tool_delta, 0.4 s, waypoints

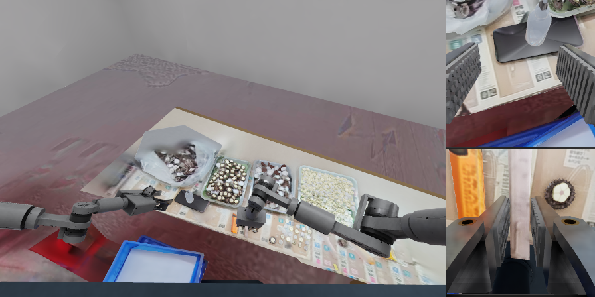R 104 821 316, 2 98 17, 99 0 -16, 16. L -240 725 398, 38 77 52, 81 0 -59, 56. Base. Camera 870, 0 73 68, 100 -1 0

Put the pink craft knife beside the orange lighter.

R501499504500501500494 L500500500500500500502 B500500500
